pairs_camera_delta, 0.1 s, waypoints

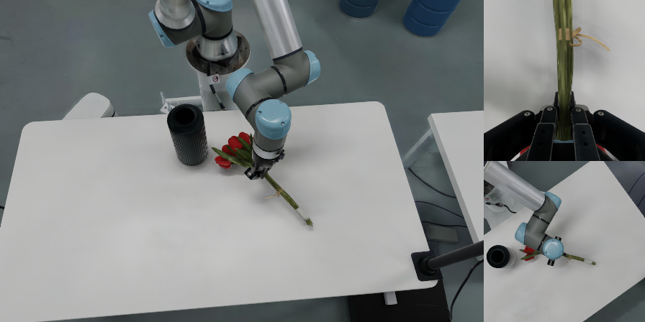R 60 35 1008, -2 44 90, -74 60 -31, 12. Camera 976, 1 -44 -90

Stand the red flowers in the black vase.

position x=+3 y=-33 z=-68 rotation rx=-0.1 ry=+0.2 rz=-0.5 grip=-12
